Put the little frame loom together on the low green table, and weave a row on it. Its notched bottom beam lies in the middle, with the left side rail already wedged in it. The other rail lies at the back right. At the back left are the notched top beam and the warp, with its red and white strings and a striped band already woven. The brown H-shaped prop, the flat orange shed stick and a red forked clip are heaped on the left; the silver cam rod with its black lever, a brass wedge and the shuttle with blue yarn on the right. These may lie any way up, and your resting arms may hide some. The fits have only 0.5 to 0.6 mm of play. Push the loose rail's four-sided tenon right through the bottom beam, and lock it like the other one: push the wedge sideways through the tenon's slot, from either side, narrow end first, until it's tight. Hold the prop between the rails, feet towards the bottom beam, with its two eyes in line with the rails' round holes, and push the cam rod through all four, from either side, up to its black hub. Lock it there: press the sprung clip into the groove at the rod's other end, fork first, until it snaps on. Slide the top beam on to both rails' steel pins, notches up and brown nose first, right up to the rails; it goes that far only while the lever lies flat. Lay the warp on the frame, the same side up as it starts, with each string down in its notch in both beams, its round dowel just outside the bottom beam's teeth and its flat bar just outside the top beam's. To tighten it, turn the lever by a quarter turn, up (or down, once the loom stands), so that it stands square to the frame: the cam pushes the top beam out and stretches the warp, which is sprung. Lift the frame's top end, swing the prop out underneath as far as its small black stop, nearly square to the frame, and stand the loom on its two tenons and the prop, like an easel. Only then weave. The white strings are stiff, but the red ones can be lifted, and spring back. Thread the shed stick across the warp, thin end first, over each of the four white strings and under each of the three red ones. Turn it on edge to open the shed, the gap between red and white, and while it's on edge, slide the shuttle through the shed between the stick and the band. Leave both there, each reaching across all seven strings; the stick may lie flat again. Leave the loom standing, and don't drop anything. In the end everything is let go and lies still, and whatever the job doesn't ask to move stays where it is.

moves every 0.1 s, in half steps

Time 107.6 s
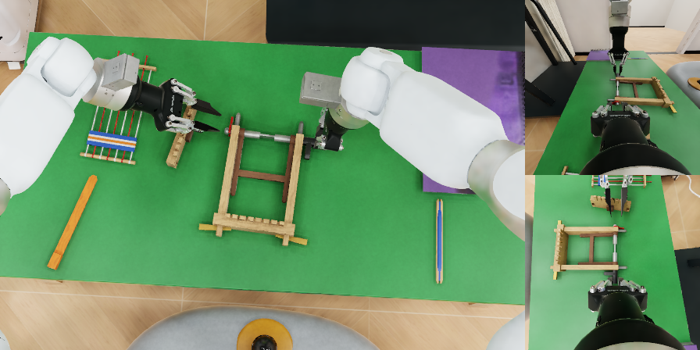C575 R526802344479598500514503599016e580673283 L481792352576565496495500400029e403703277

L476468478499458514500
L491476473498448516500
L496482466494444517500
L495488470492440517500
L490492477490436517500
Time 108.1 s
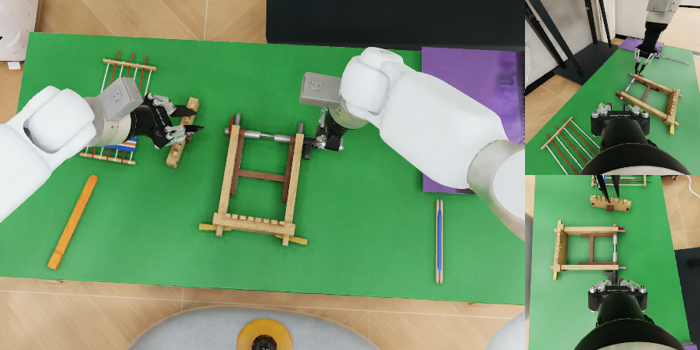C575 R526802344479598500514503599016e580673283 L473789351555577531548500412029e382697261

L488494477488436517500
L486498479486436516500
L484500482483436514500
L484508484483442510500e519498528
L477514488485448512500
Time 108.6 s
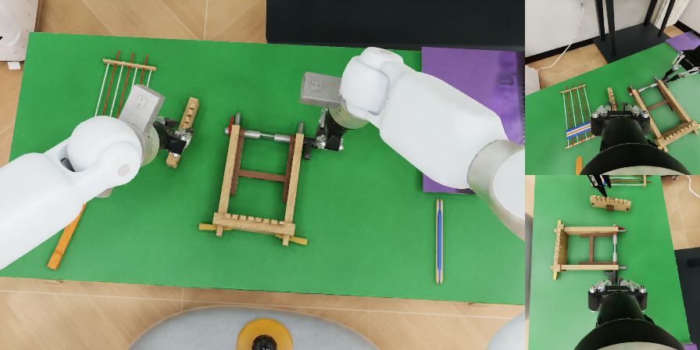C575 R526802344479598500514503599016e580673283 L466789348522588542589499455029e382700260

L479518492489462507500
L489516491492474503500
L490510497496486502500e505488514
L500504498e501482512
hold
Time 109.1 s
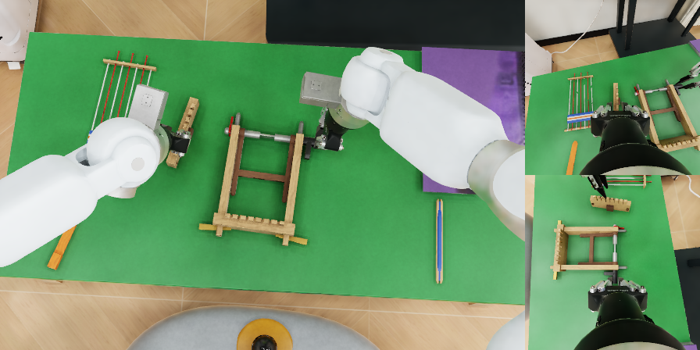C575 R526802344479598500514503599016e580673283 L464791347513590541595500470029e385701263

L496504498
L496504498
L496504498
L496502498
hold
hold
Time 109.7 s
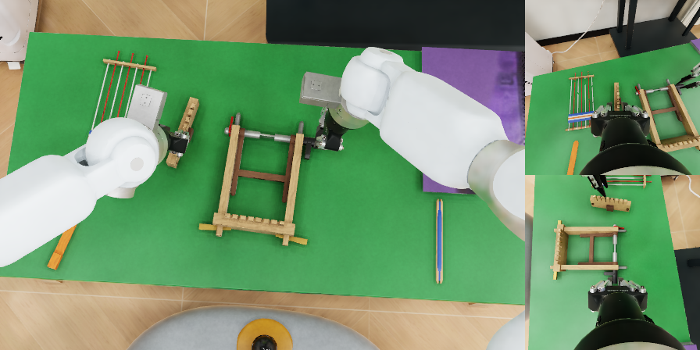C575 R526802344479598500514503599016e580673283 L463791347513590541595500470029e385701263

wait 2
L502510504
L505520508
L507528509
L507532509e515482527
L505526510e511472529
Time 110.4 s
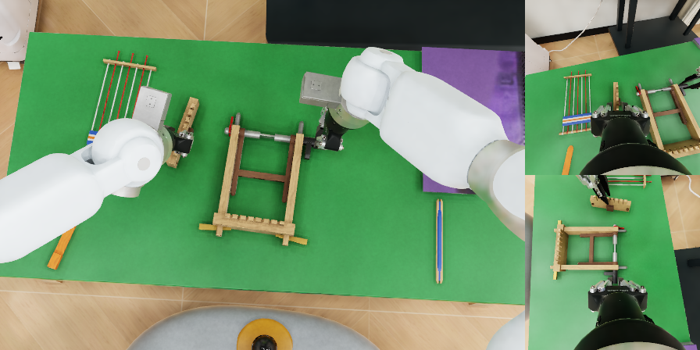C575 R526802344479598500514503599016e580673283 L465796348514590541595499470029e387701265

L499516510
L501508508
L503506506
L502502504e503482514
Le503482514
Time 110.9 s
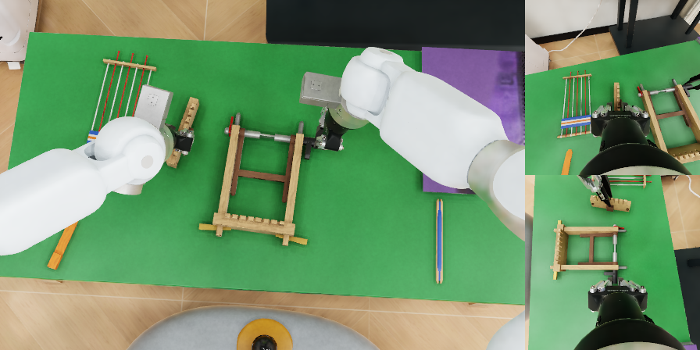C575 R526802344479598500514503599016e580673283 L465799350513590541595500470029e388698268

hold
hold
hold
L502502500500502500470
L502502500500502500470
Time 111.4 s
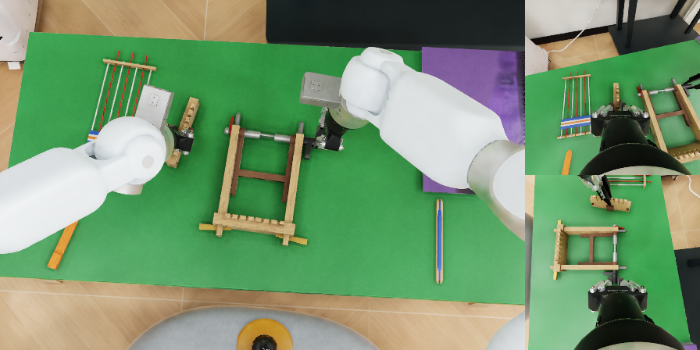C575 R526802344479598500514503599016e580673283 L465799350513590541595500469019e388697269

L498500500500500500480
L498500500500500500485
L498500500500500500485
L498500500500500500485
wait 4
L498484500
L498468502
L519444512500520500490
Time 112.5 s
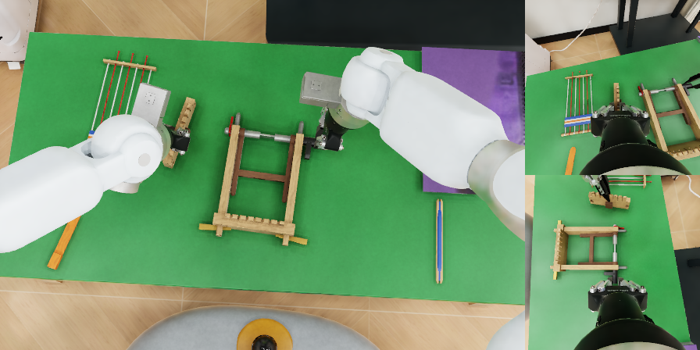C575 R526802344479598500514503599016e580673283 L464796349514591539594500467016e388694269

L540430520502538498490e501440526
L558442532502554498490e516434541
L564466536502566502490
L574482539502570502490
L578488538502572502490
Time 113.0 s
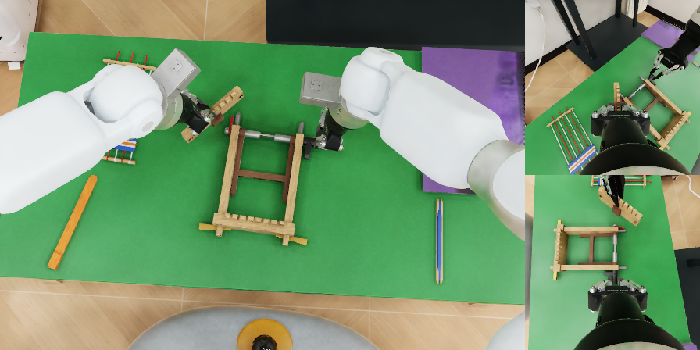C575 R526802344479598500514503599016e580673283 L481787355534590526562499422016e396682279

L578496538502572502490e598442574
L577500540502572502490e616452572
L567508541502572504490
L567512541502570504490
L556532532502556504490
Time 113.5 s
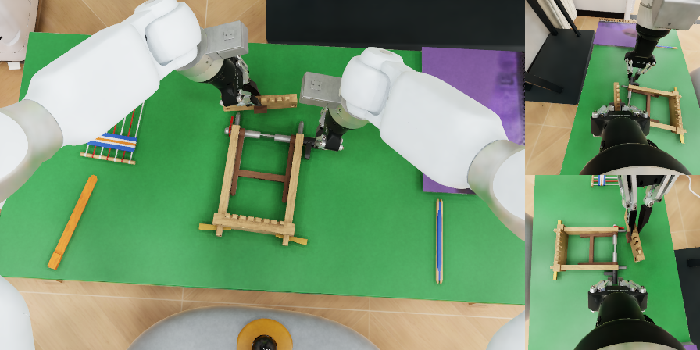C575 R526802344479598500514503599016e580673283 L500788361543590501505499400016e423676294

L545550524502544502490
L517556504502522502490
L504544496
L497522492e495522494
L503508492e498516496
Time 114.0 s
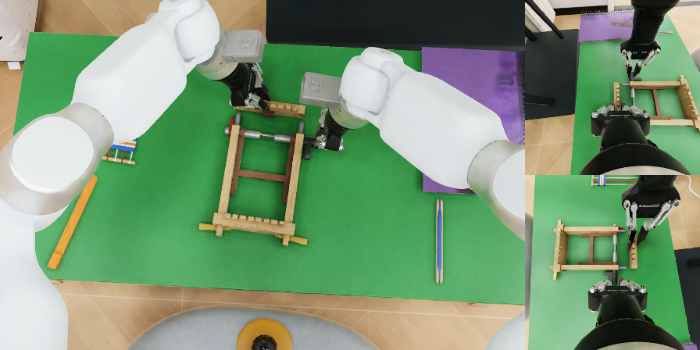C575 R526802344479598500514503599016e580673283 L505798362541591495486500401016e437686295

L512498495
L510496497
L508498497
L506498499
L504498500
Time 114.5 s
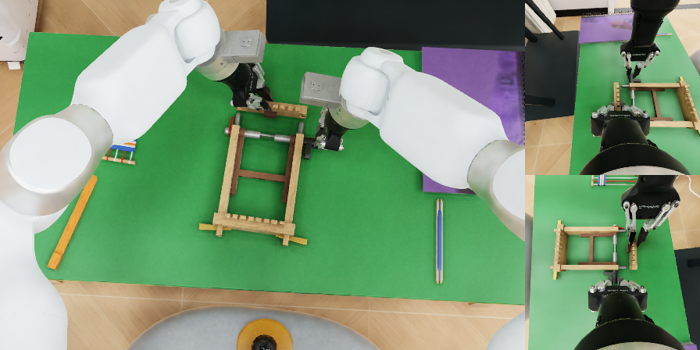C575 R526802344479598500514503599016e580673283 L506798362542591494486500401016e437686295

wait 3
L500502496500502500490
L499506494
L499504488
L496502484
L494500484
